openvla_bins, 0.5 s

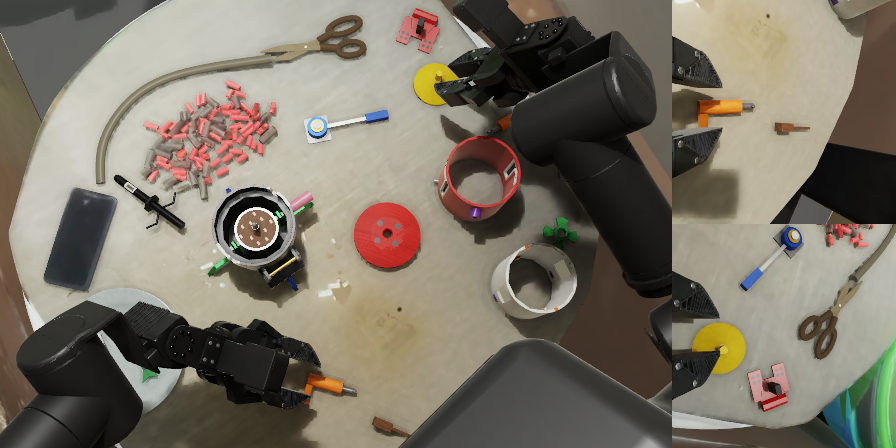R 165 -207 991, -41 -9 91, 57 -80 18, 32. L -42 203 929, 63 35 70, -30 93 -20, 39. Camera 1005, 0 -22 -98

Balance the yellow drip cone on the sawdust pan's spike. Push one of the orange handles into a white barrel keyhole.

132 124 129 128 129 136 80 127 127 128 129 127 128 95
